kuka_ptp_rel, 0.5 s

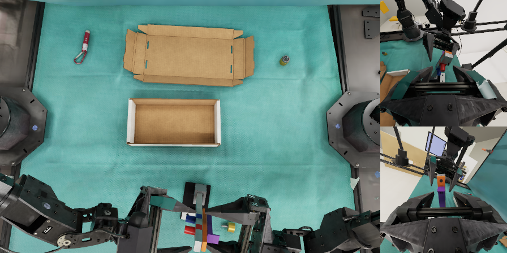R joints 50 23 32 -115 73 125, -225 -38 149, 17 98 -2, 90 -15 40, 60. L joints -36 10 27 -74 -28 58, -228 3 162, -11 -90 -43, -99 12 0, 62. Camera -130 9 684, 20 -2 -98, 1 -100 2

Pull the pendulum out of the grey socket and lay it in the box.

R: PTP_REL {A1 3.17, A2 -4.39, A3 -10.88, A4 36.95, A5 -0.51, A6 -11.13}
R: GRIP(59.8)
L: PTP_REL {A1 -1.76, A2 -2.73, A3 5.97, A4 1.46, A5 -3.19, A6 -2.28}
L: GRIP(62.2)
